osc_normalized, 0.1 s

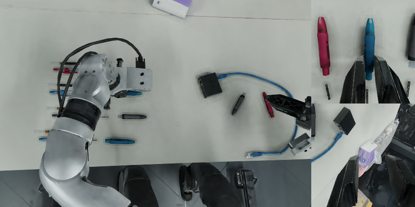R 274 -111 144, 43 74 -51, -3 58 81, 31. L 303 203 19, -1 -31 -95, -100 -3 2, 10. Camera 133 212 701, 21 -13 -97, 3 -99 14

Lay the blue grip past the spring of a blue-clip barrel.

[0.000, 0.000, 0.000, 0.000, 0.000, 0.000, 0.25, 0.000, 0.000, 0.000, 0.000, 0.000, 0.000, 1.00]
